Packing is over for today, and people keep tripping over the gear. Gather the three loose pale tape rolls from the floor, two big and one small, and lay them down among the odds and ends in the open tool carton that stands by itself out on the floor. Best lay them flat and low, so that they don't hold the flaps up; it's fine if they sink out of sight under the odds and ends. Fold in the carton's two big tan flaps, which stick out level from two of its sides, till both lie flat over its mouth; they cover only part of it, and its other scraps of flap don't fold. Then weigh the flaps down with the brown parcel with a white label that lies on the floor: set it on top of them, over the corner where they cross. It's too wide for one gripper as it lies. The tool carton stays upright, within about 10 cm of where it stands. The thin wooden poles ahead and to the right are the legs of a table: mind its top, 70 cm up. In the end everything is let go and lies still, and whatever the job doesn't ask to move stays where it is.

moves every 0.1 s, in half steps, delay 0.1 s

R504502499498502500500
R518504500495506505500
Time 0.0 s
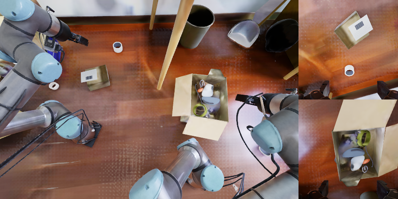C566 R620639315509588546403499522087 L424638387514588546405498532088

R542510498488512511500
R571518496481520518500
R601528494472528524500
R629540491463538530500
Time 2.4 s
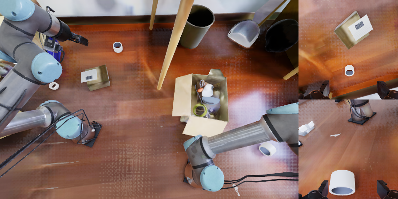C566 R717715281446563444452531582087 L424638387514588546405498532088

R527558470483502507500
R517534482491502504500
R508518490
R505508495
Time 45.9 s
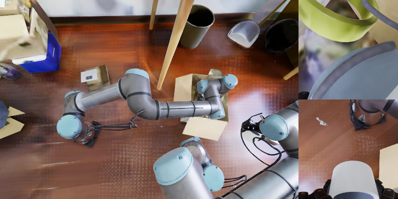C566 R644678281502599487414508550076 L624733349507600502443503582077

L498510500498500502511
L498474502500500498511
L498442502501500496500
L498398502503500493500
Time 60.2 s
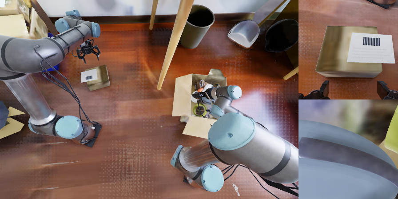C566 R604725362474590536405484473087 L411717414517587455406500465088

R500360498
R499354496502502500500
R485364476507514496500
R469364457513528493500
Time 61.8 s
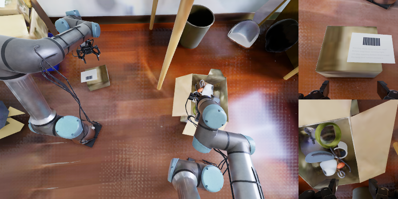C566 R582673332523576560407501536056 L411717414517587455406500465088

R431408400529562484460
R431406400529560484460
R431408400529560484460
R431408402529560482471
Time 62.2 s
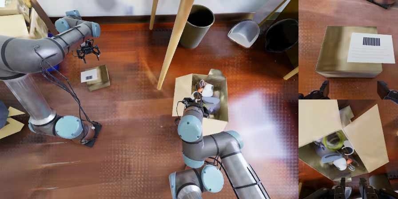C566 R574664320544568559419501559022 L411717414517587455406500465088

R446428425524544485485
R464446450518530488492
R478466472513516493500
R489480486507508496500
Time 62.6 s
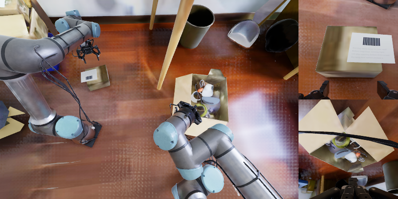C566 R567655310559560554433500574000 L411717414517587455406500465088

R495490493
R497494496
hold
hold
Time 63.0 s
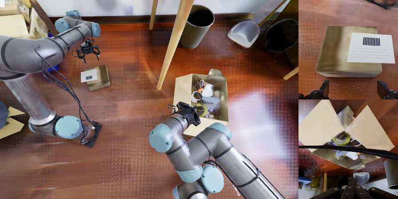C566 R566653309561558554435499576000 L411717414517587455406500465088

hold
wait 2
R498510502
R489536504498502500500
R475576505498506500500
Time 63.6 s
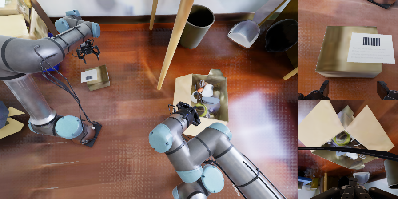C566 R566653309561557554435498576000 L411717414517587455406500465088

R458626504496510501500
R446674496496516499500
R442712483496520499500
R446742464497522495500
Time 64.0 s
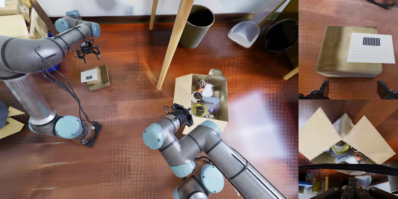C566 R561666310563558551438499578000 L411717414517587455406500465088

R462694465499518496500
R473702446500518492500
R486706429504520489500
R499716413505520487500
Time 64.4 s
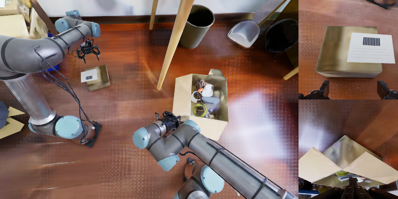C566 R555694305569557545445501584000 L411717414517587455406500465088

R514714397509520484500
R529696392511518484500
R540668394511516484500
R543634408511512485500
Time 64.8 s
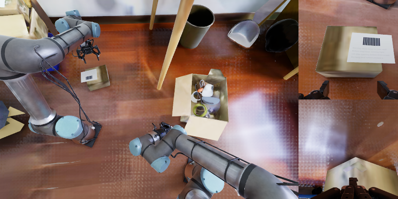C566 R557720293576551540452501588000 L411717414517587455406500465088

R537596429508510488500
R527560452505506493500
R519534472503504495500
R511518484
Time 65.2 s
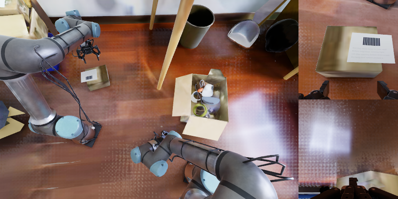C566 R561730286580546539456500590000 L411717414517587455406500465088

R506510491
R503506495
R503504495
R502502498
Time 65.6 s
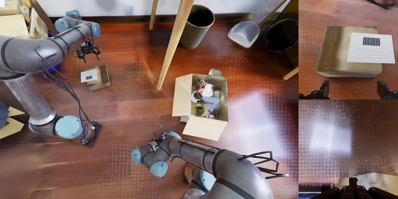C566 R561731285580545539456500590000 L411717414517587455406500465088

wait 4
R511496506
R520492510
R530488516
R536486519
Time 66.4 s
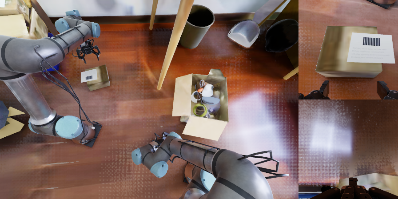C566 R562731285580545539456500590000 L411717414517587455406500465088

R534486518
R536486519
R536486519
R539484521
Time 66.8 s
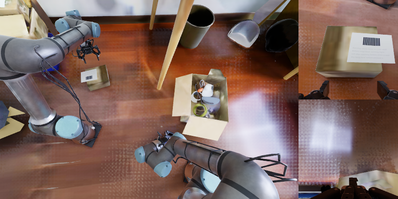C566 R567730287580545539456500590000 L411717414517587455406500465088

R541484520
R541484522
R536486519
R544468524
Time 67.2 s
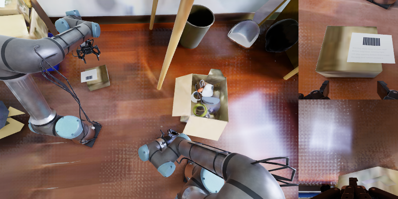C566 R571728289580546539456500590000 L411717414517587455406500465088

R550450527
R542422524
R530400518
R517384513
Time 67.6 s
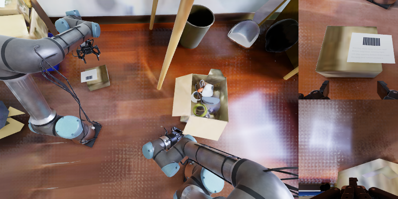C566 R577722292580546539456500590000 L411717414517587455406500465088

R510374508
R503370514500500502500
R502368520499500504500
R504376540496498511500
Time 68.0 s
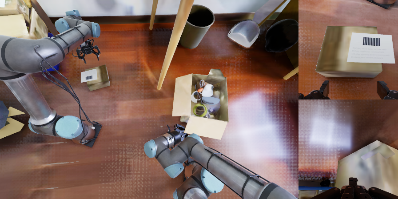C566 R578709293580546539456500590000 L411717414517587455406500465088

R505386558491498518500
R507400576488498523500
R508408592487498527500
R508416600486498531500
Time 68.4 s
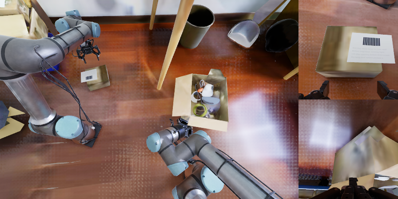C566 R578696299577552537456501590000 L411717414517587455406500465088

R509418606486498531500
R511440594487498529500
R512460581491498524500
R516478568492498520500
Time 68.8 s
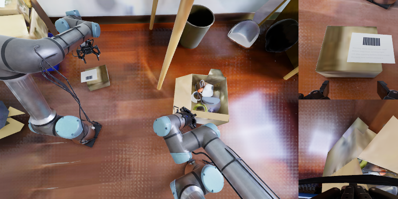C566 R579686312568565534455501589000 L411717414517587455406500465088

R516492558493498518500
R516498552493498516500
R517508544495498513500
R518518539495498513500
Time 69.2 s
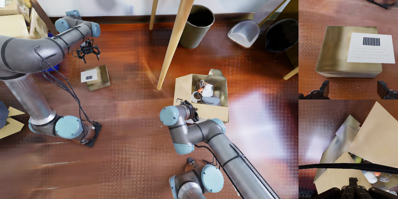C566 R581686318564570532454501589000 L411717414517587455406500465088

R519526535496500511500
R520530531496500511500
R520534529496500509500
R522536526496500509500
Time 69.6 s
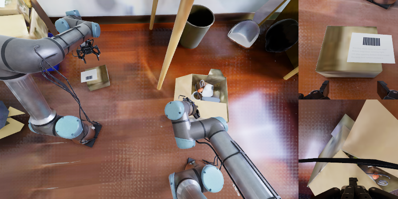C566 R583689323560574531454500589000 L411717414517587455406500465088

R522536526496500509500
R519532523495500507500
R519532523495500507500
R519534523496500509500
